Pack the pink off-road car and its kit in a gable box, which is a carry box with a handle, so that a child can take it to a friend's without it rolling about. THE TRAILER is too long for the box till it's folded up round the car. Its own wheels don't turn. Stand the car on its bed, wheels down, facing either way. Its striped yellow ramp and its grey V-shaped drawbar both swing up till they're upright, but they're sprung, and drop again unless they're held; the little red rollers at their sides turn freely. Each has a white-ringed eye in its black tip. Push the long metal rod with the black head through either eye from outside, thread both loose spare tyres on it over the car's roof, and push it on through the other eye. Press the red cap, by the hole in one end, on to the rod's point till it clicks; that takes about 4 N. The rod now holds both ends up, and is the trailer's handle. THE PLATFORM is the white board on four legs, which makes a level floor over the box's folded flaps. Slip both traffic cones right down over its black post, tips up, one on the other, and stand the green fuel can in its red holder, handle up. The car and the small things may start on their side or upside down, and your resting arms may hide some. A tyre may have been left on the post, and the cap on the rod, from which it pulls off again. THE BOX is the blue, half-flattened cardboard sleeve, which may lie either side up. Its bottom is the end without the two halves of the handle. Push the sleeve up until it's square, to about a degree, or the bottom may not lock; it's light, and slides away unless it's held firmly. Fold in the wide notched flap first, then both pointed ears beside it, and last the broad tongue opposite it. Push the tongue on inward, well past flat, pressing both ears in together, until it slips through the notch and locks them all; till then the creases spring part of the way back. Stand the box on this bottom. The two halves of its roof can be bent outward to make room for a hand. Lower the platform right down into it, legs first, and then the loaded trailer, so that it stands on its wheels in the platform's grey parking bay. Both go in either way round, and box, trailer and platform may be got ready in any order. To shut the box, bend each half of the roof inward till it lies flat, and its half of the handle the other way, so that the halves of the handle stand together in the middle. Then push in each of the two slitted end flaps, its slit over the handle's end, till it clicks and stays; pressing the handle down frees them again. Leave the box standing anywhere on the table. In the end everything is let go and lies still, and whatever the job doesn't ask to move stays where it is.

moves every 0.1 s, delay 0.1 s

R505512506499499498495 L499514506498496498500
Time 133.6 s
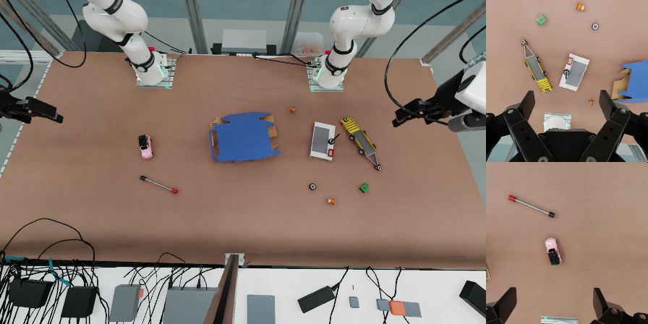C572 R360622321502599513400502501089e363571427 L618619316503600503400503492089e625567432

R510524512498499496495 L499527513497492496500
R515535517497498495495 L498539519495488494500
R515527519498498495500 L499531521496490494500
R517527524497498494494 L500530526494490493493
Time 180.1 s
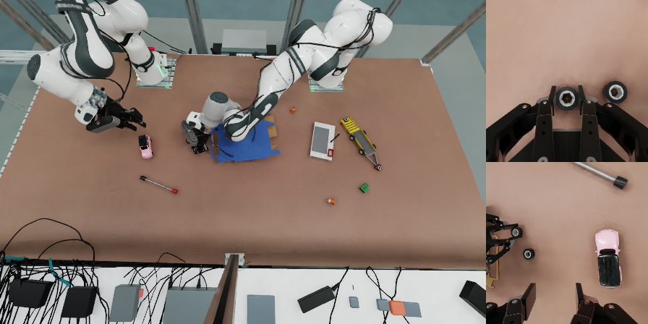C572 R387688352534594498407533487050e364563455 L438731340455585472448500585032e566635404

L494504499
L494504499
L494504499
L494504499
L495503498
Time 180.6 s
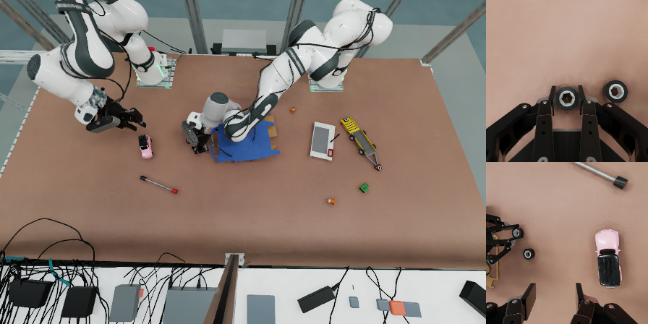C572 R387688352534594498407533487050e364563455 L437732341454585472448500585032e566636404

L495501497
L496500497
L498500498
L499500499500500500520
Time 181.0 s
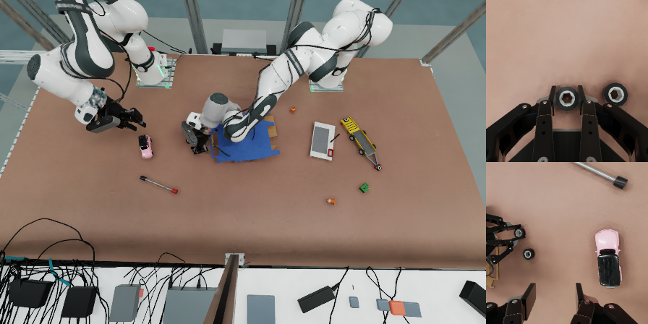C572 R387688352534594498407533487050e364563455 L436733340454584472448500585032e566637404

L501499499500500500520
L501500500500500500520
L501500500500500500512
hold
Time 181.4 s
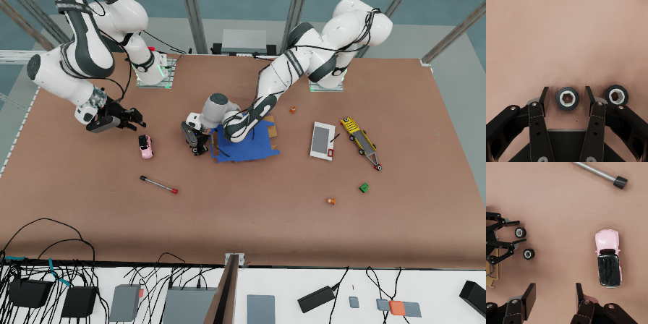C572 R387688352534594498407533487050e364563455 L436733340454584471448500585052e565638404

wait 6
L505486503
L508472505
L517461510504498499500
L528455513507496498500
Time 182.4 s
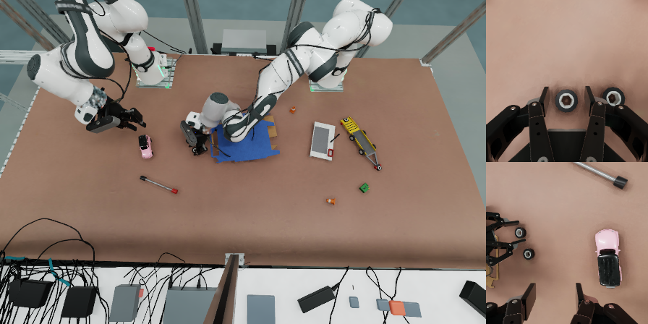C572 R387688352534594498407533487050e364563455 L435730340452583471448500585052e566636404

L535455516509495497500
L541458521512495497500
L545461526514494496500
L546463529515493496500
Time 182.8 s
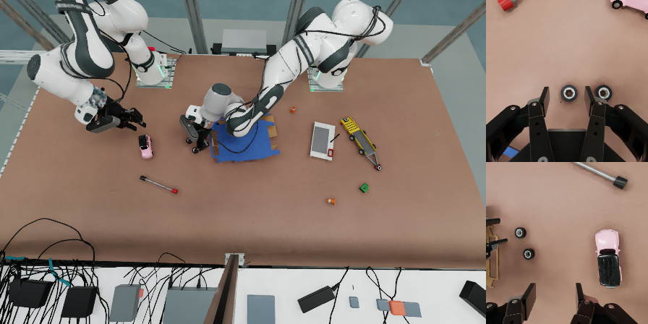C572 R387688352534594498407533487050e364563455 L440717340452584472444495583052e570623403

L539473527513495496500
R514501499500500502500 L539473529513495496500
R529502497500500504500 L540472530514494496500
R541503496500500506500 L542468532515493496500
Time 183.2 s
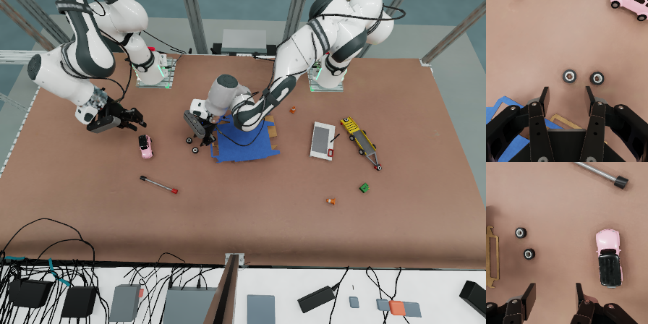C572 R389688352534594498406533487050e365563455 L448708344455587478439488578052e578610402

R535504496500500506500 L537473528512495496500
R536506494501500506492 L541473529512495496500
R535507491501500506492 L544475531513494496500
R540509489501500506493 L548475534514493496500
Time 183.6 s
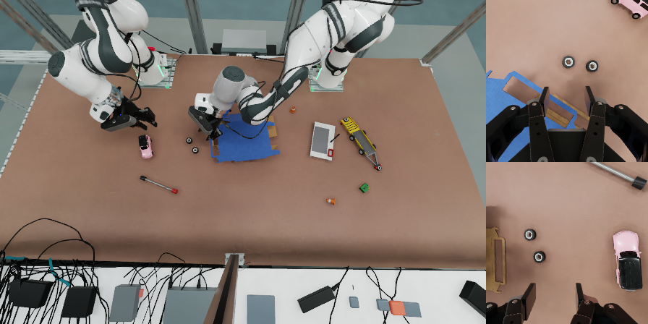C572 R400688353528596498405528488047e366563455 L456700348457589484434481572052e585601403

R534509487501499505500 L541479530512494496500
R537511486501499505500 L545481532511494496500
R539512485502499505500 L547483534512494495500
R545512484502500506500 L551484538513493495500
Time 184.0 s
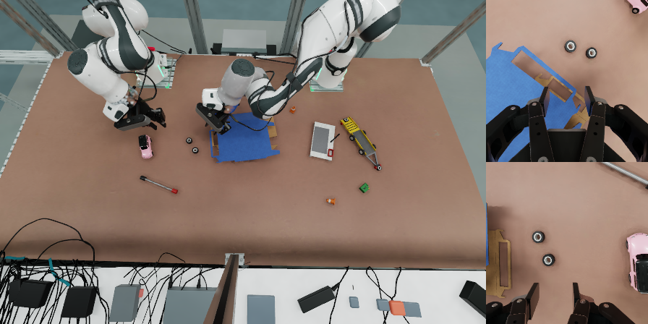C572 R411688353523597497403522488043e368564453 L465694352459591491428474565052e592593405

R538512485502499504500 L544487533511495495500
R540512484502499504492 L547489533510494495500
R541513484502499505492 L549492534511494495500
R546513484502500506492 L553494537512493495500
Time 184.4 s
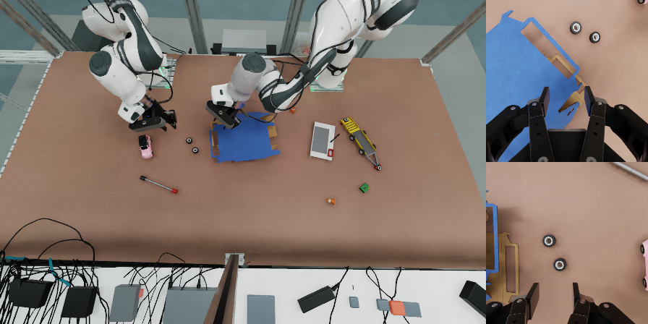C572 R421689351517598498402517487040e371564448 L476691357462592497423470557052e599586408

R540512486502500504500 L546495533509495495500
R542513487503500504500 L548496533508496495500
R542513486503499505500 L549496534509496495500
R547513486503500506500 L553497537510495494500
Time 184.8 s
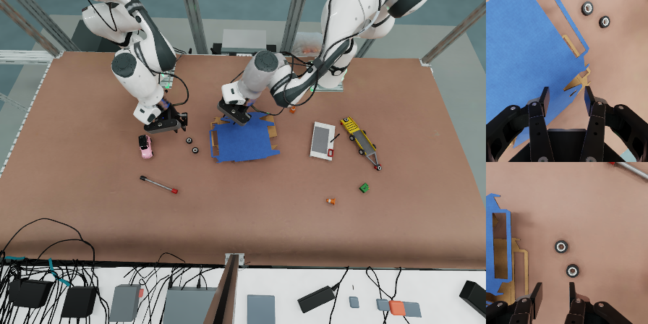C572 R432690349512599497401512488035e374566442 L486690363464593503418467547052e605580412

R540512489504499504500 L546497531507498495500
R541513490504500504493 L547497531507498495500
R541513489504500506493 L549498533508497495500
R545514489504500507493 L553498535509496494500
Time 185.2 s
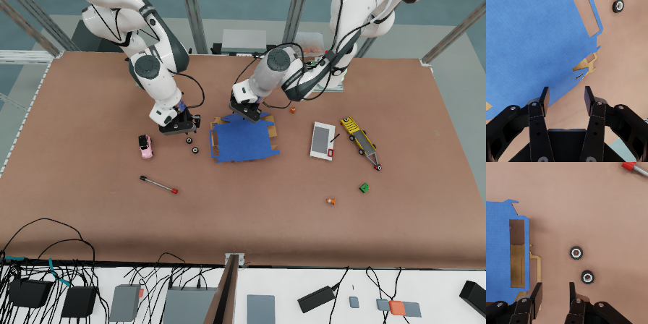C572 R444691348508600496401507488032e378569436 L497690369467594510414466537052e610575418

R539513490505500505500 L545499530506498494500
R536521490505499504500 L547499529506498494500
R530529490504500504500 L548499532506497494500
R529535490504500505500 L552499534508496494500
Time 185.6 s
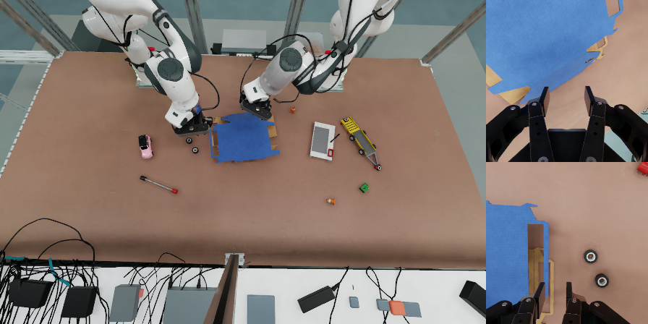C572 R455692347504600497401503488028e383572429 L508689375470594516410466529052e613570426

R524532492504500504500 L545500528505497494500
R517524493504500503500 L547500528505497494500
R509516493504500502500 L547500530506497494500
R503510493503500502500 L551501533507496493500
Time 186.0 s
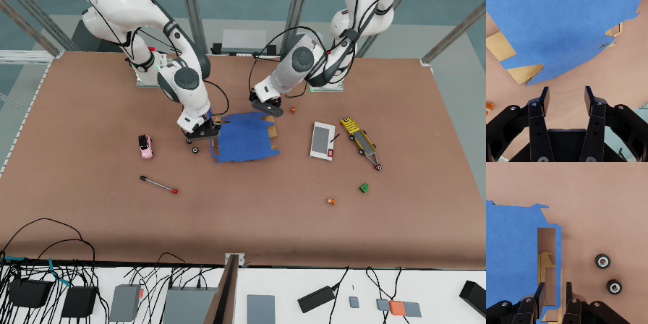C572 R461699346501600498401501488028e387576423 L519689380472594522407468520052e613567437

R501508494503500502500 L544501526505497494500
R500508495503500502500 L545502525505497494500
R500509496503500502500 L546503527506496494500
R501509495 L550505530507495494500
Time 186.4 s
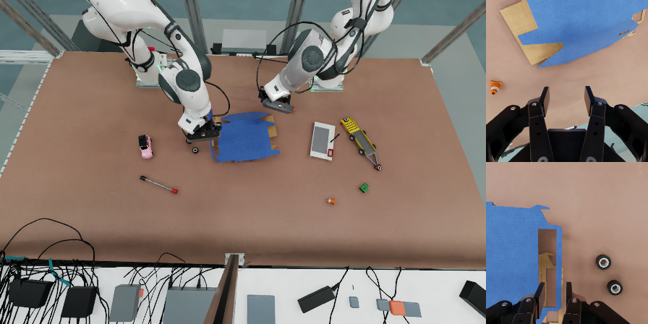C572 R461699345501600499401500488028e388577422 L530689386477594527404473512052e612565447

R502508496 L541504526506496496500
R501505497 L541506526506496496500
R500502498 L542508528506496496500
L545511531507495495500
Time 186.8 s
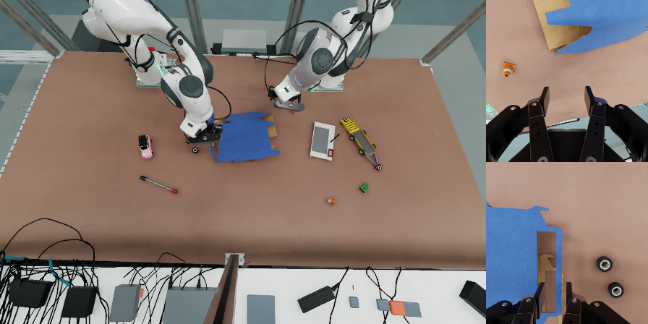C572 R462701344499600501401500488028e389579420 L542691391481593532402479504052e611565454

R499497501 L537509527506496496500
R499497502 L537512527506495496500
R499497503 L537515527507495496500
R499497503 L541519530508493495500
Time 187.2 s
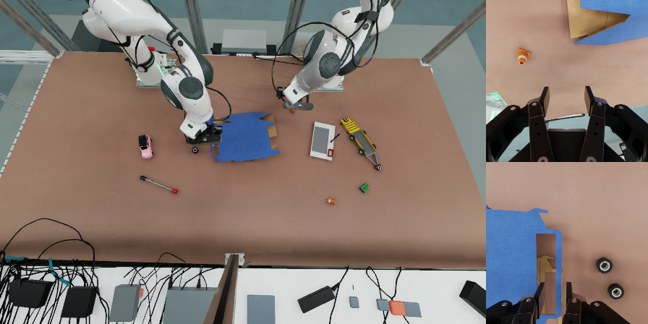C572 R462701344499600501401500488028e389579419 L553695396485592537401484498052e611565458

R499498503 L534515526506494496500
R499498503 L534517525507493495500
R498498502 L535519525507493494500
R498498502 L537521526507493493500
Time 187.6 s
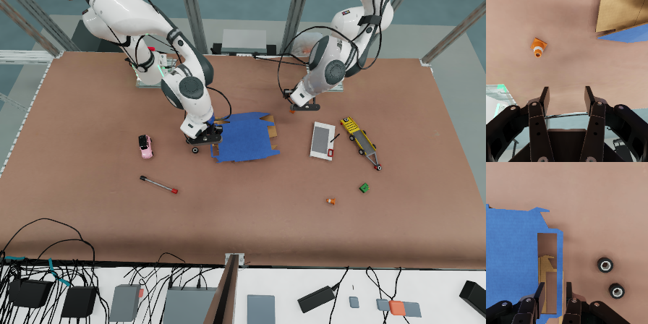C572 R462701344500600501401500488028e389579419 L562700401487590542401490491052e611565458

R498498502 L533519524507494493500
R498499502 L527521520505496494500
R498500502 L522521515504497495500
R498501502 L518522513503499496500
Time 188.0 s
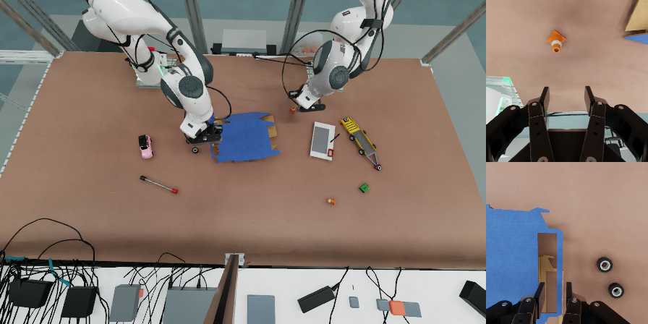C572 R462701344500600501401500488028e389579419 L570705406488588546401495484052e611565457

R498501502 L515522513504499497500
R499500501 L512520512504500498500
L511518512504500498500
L510516511503501498500
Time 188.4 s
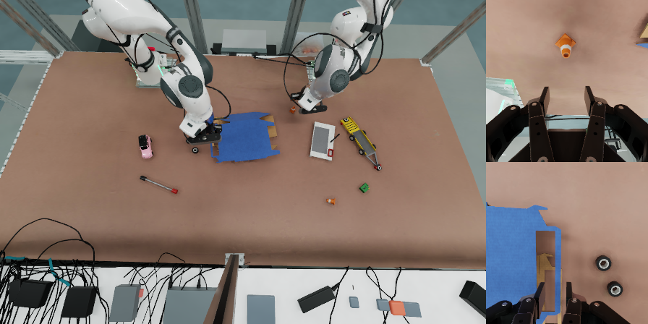C572 R461701345499600501401499488028e389579420 L573710407489588546402497481052e612565454

L510515511503501498500
L510515512503501497500
L509514512503501497500
L508511511503501498500
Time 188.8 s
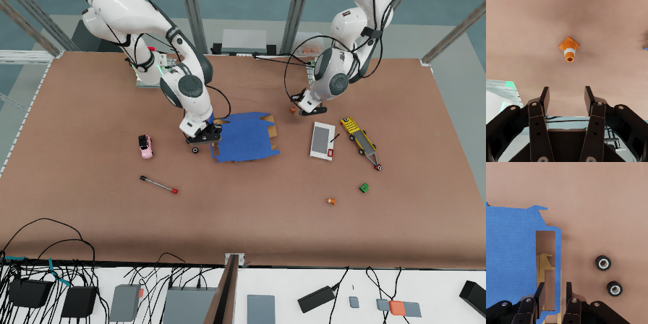C572 R461701345499600501401499488028e388579420 L574712408489588547402499481052e613565450

L507509510
L507507509
L507506509
L506505509
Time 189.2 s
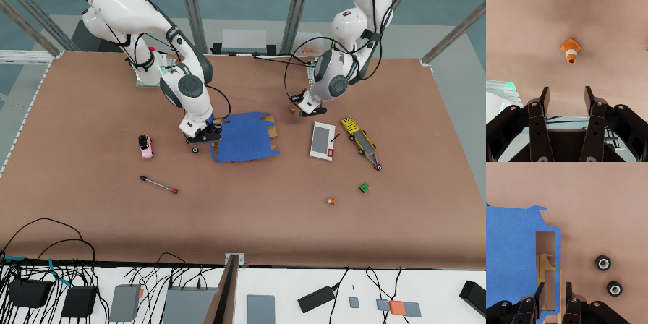C572 R461701345499600501401499488028e388579420 L574714408489587548402499480052e613565448

L506505509
L505505508
L504504506
L502502503
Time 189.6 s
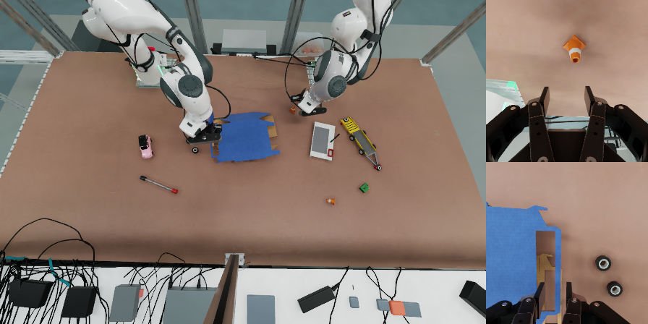C572 R461701344499600501401499488028e388579420 L575715410491587549402500481052e613565448

hold
hold
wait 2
R500513500 L494503486
R500526499 L488505473
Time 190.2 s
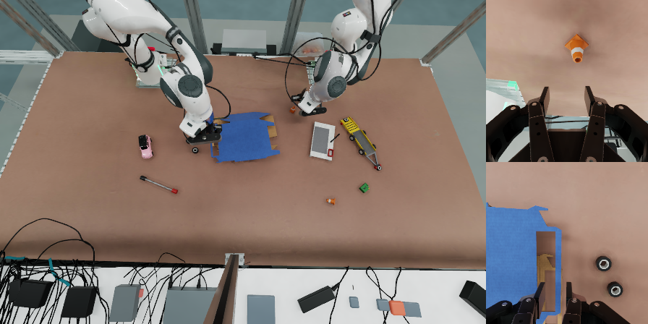C572 R461701344500600500401500488028e388579420 L576715410492587549402501482052e614565446

R501526499 L486505473
R501533498 L484514482502499502500
R501537496 L486523492503499503500
R501535495 L490531500503499502500
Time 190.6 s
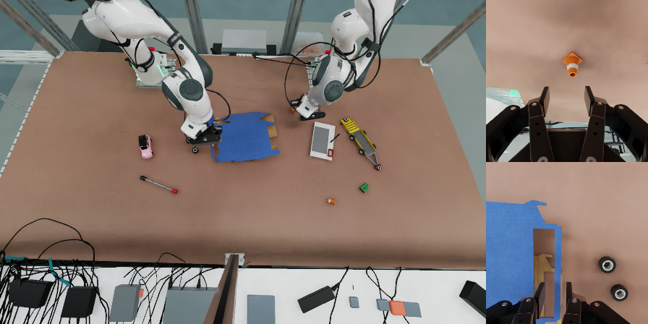C572 R461707346500600501401500487028e389580418 L575718404494588547401502483052e617566438

R501532494 L492534503503499502500
R501522494499501501493 L493530503503498502500
R501513494499501501493 L494526503503498502500
R501507494499501501472 L495517502502499501490
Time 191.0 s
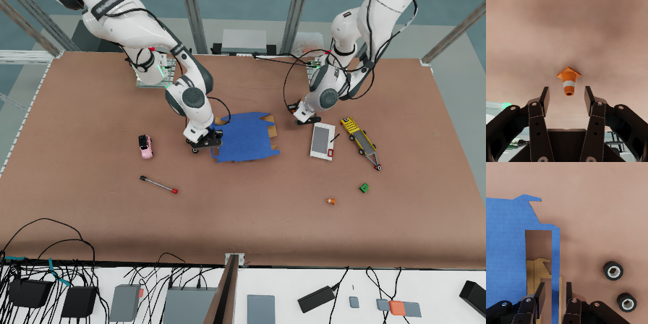C572 R461715346501600501401501487025e390583415 L574727404492587548402501483052e621570424

R501504495499501502478 L496509500501499500490
R501504495499501502479 L496502498500500499491
R501504495499501502491 L498499497
R501504495499500501491 L498498496
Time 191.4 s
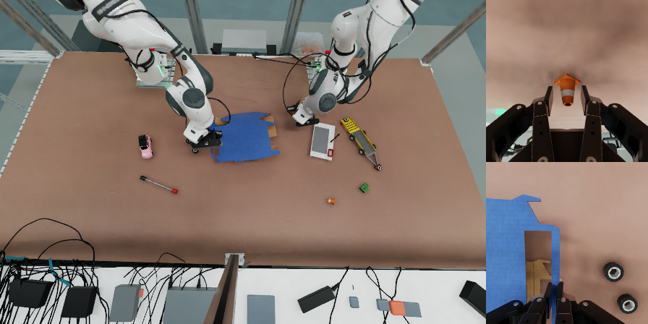C572 R461715345501600501401501488009e391583415 L573731406490586550402499482042e623573418

R502503496499500501491 L499498496
R502503496 L500498497
R503502497 L501498498
R502501498 L502498500
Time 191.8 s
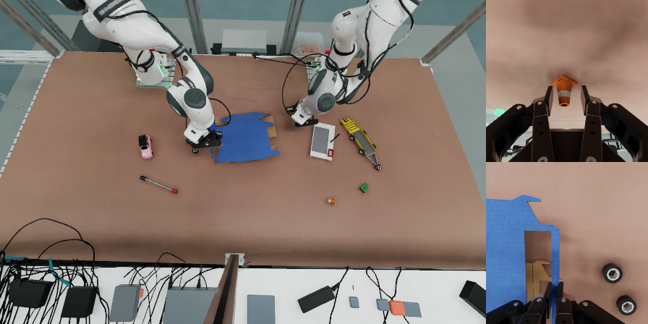C572 R461716345499600500401499488010e391584414 L572731405491587549402500482042e623573418

R502500498 L503498500
R504499495500495500491 L503498501500500499494
R507499493500489500491 L503498501500500499494
R509499491501484500491 L502498500500500499488
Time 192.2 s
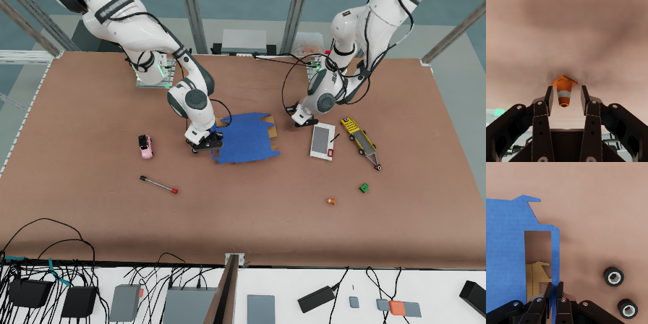C572 R462716343499600499401499487010e392585414 L572731405491587549402500482039e622573418

R510500491502480500491 L502498500500500500494
R511500492503478500491 L502499500500500500464
R512500493503478501491 L501499500500500500470
R514499494503476501491 L504486497500499500472
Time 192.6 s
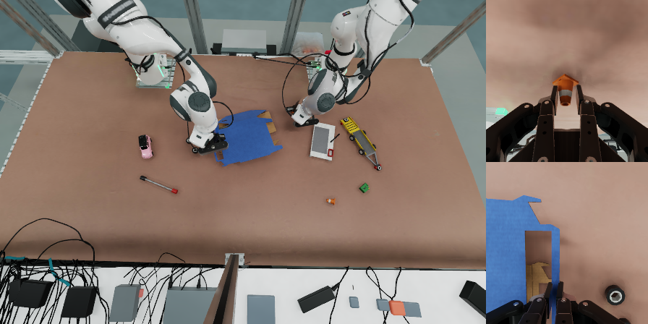C572 R465716339500600497404499471010e393587411 L572730405492587549402501482024e622572419

R516499495503475501491 L506472494500498500481
R512499498504481500491 L505472493500498501481
R512499499504482500491 L508467487499497502481
R512498500504482500491 L512465483498496503490
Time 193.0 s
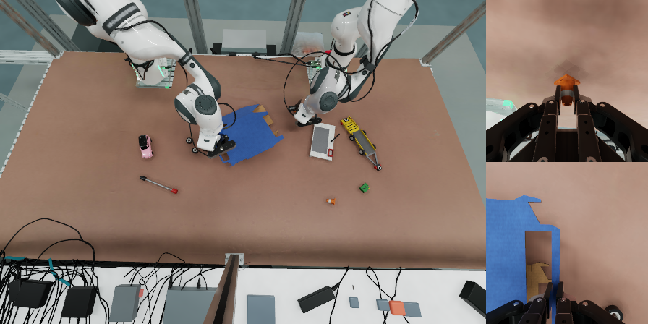C572 R469717336500600497412498453009e395590409 L575725403494587550402504481020e621570425

R514498500503480500491 L515463480499494504490
R516498501503479500491 L518462477499493504490
R517498502504479501491 L519463475499493505490
R517498502504479501491 L518464474499493505490
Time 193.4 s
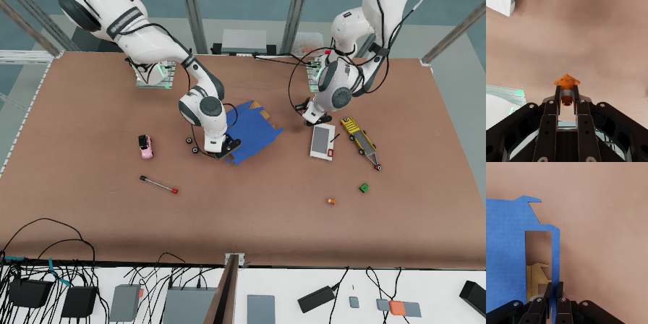C572 R474717335500600497421498439009e397593407 L581714397493587548403505476020e618566437

R519498503504479501491 L518467472499493506490
R520498503504479500491 L518470470500493506490
R521498505503479500491 L519473469500493507490
R521498506503479500491 L521477467500493507490
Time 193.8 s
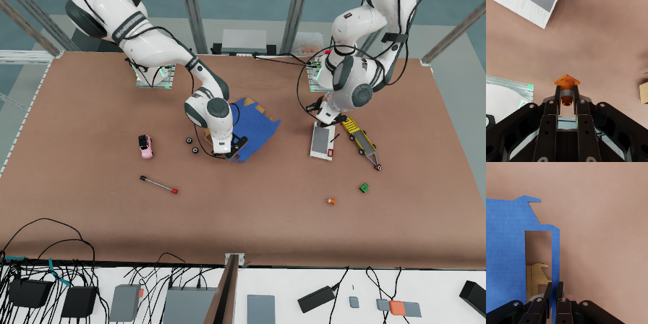C572 R479717334500600497433498425009e399596405 L588704389490588546405506469020e617565444

R521498508503479501491 L524481466500494506490
R521498509504479501491 L526483465501495505490
R522497510504479501491 L529486464501495505490
R523497510504479501491 L530490462501495505490
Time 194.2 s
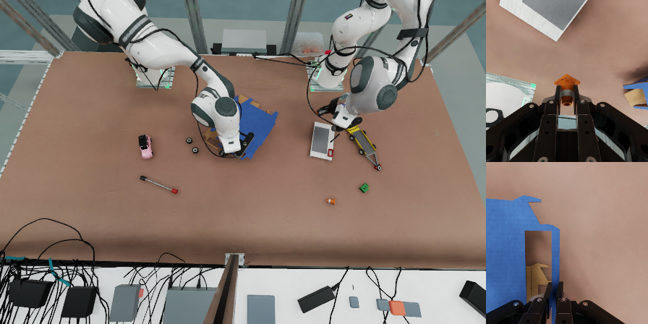C572 R485717334500600497448497415009e401600404 L596697379485588544408504461020e619565444

R523497510504479501491 L530494461502495505490
R523497511504479501491 L529500460502495505490
R523497513503478500491 L528504459503495506490
R523497513503478500491 L528508458503495506490
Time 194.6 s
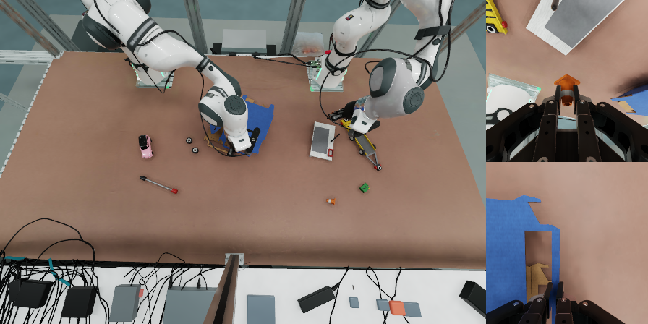C572 R492717336499600498464497407009e404603403 L606692369483589542411503455020e623565441

R523497516504478501491 L528515458504494506490
R523497517504477501491 L528522458504494505490
R522497516504479501491 L523525463504494505490
R525497519504477500491 L513522473504496505490
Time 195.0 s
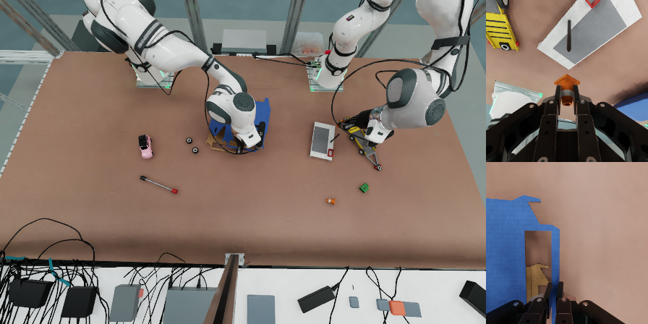C572 R499717339499600498483497401010e407606403 L616692359479589541413503451020e629567432

R527496522504475501491 L505518482503497504490
R529496527504472501491 L500513489502499504490
R531496529503471501491 L499510493501499503490
R530496532503470501491 L499508495
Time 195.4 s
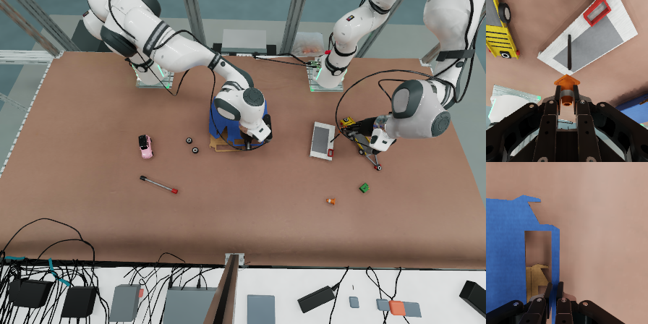C572 R507718344499600498506498400010e411610404 L618695354477588542414502449020e634569426

R528496533504470501491 L500508496
R526496535504470501491 L499508496
R524495535504470501491 L499508496
R522495537504470501491 L499506496
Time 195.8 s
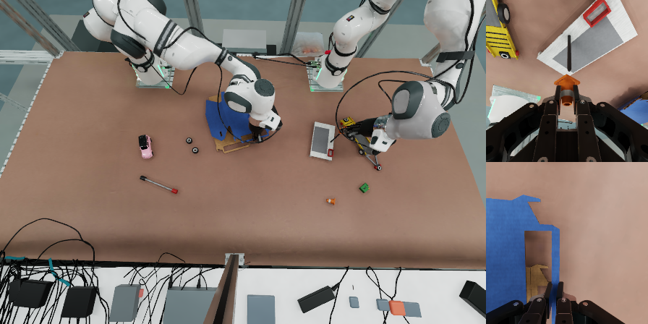C572 R516718353499600498533498406010e415612406 L618696354476587542414501448020e635570425

R520495539504470501491 L499504497
R517495541503470501491 L499501497
R515494542503470501491
R511495544503470501491
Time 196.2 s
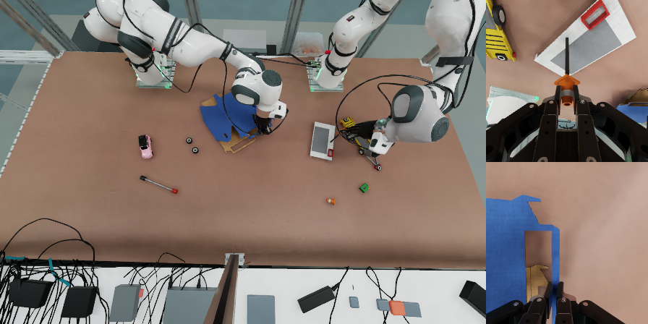C572 R523718363500600498557498418010e418613408 L618698353474586543415500448020e637571423

R508495546503470502491 L501498501
R504495548503470502491 L502499502
R501495549503470502491 L502499502
R498494550503469501491 L502499502
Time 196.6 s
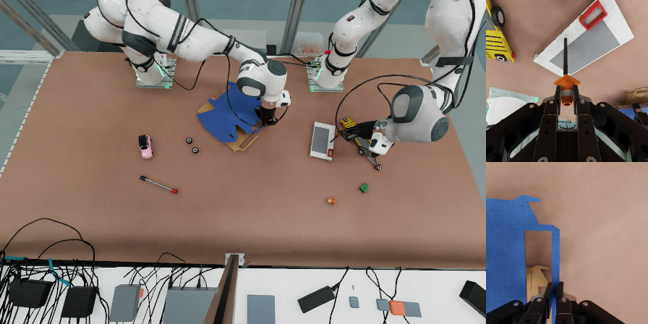C572 R528718373499600498575499433010e420613410 L617698353474587543415500448020e636571423

R494492550503469501491 L501499502
R491491550502469501491 L501499502
R487489549501469501491 L501499502
R483488548501470500491 L501499502
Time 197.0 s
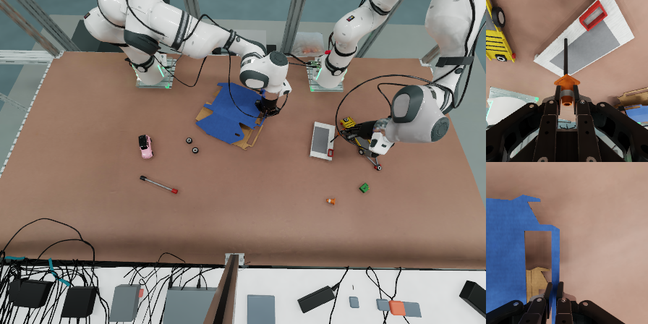C572 R531720387498600500591501459010e420611412 L617698353474587543415500448020e636571423

R480488547501470500491 L501499503
R477488543501472500491 L501499503
R474488538501474500491 L501500503
R473488535501475500491 L501501503
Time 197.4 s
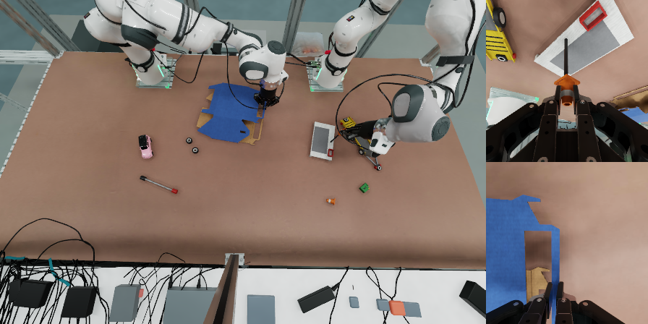C572 R530720400499600500599501483010e419607413 L618697353474587542415500448020e636571423

R472488534501476500491 L500501502
R472488534501476501491
R472488534500476501491
R476488525500482500491
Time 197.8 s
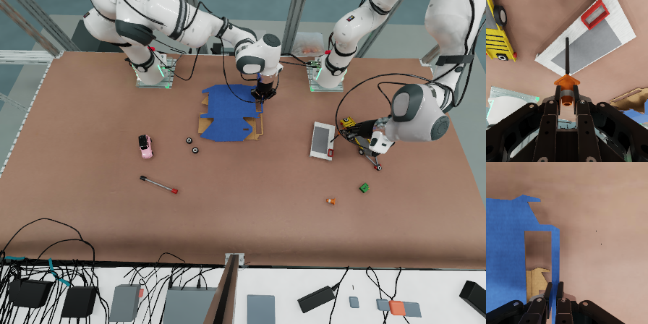C572 R526720409498600500600502503010e417604414 L618697353475587543415501448020e636570424

R480488516500488500491
R482488508500492500491
R484489504500494500491
R486489504501494500514
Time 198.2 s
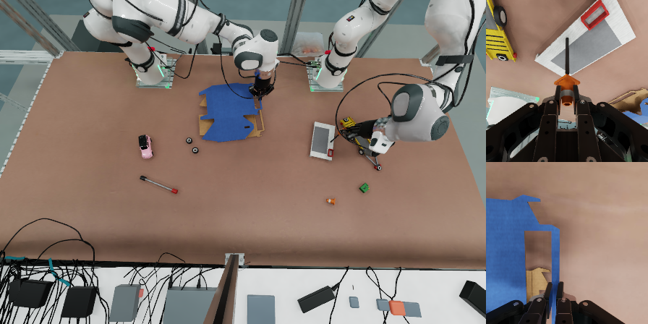C572 R524720413498600500599502512010e415601414 L618697353475587542415500448020e636570424

R487489504501494500505
R487491504501495500505
R489494505
R492499506
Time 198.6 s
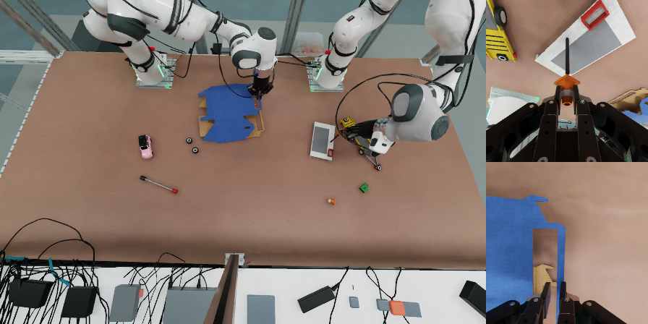C572 R522717413499600500599501516015e413599414 L618697353475587542415500448020e636570424

R496502506
R500502505
R502502503
R503501501
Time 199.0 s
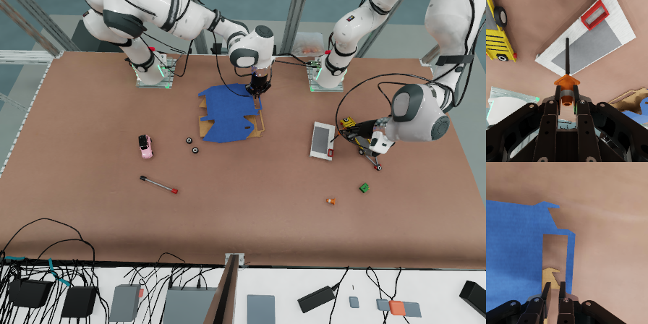C572 R520717414498600499598502518014e411597414 L618697353475587542415500448020e636570424

R503501501
R503501501
R503501500501501500514
R503501499500501500514
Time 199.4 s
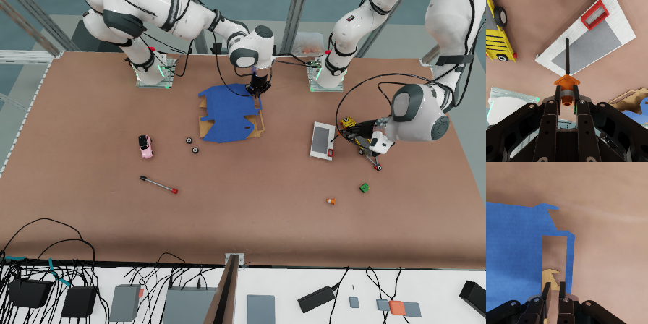C572 R520717414498600500598502517014e411597414 L618697353475587542415500448020e636570424

R503501499500501500514
R503501499
R503501499
R502501499
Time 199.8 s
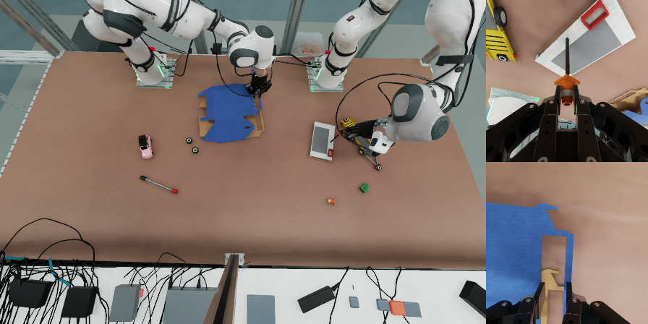C572 R520716414499600500599501517029e411597414 L618697353475587542415500448020e636570424

R502502500
R501502501
R501502501
R501502501
